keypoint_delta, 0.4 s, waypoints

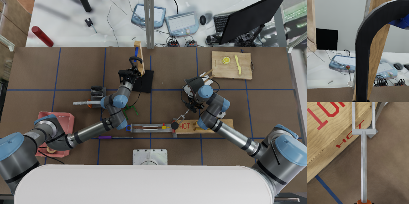R 287 1314 292, -4 100 -4, -74 0 67, 20. L -133 1137 509, 21 42 88, 98 -15 -16, 15. Camera 1460, 0 97 23, 100 0 0

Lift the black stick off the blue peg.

R500500500485500513515500486 L499493500486501501515497497
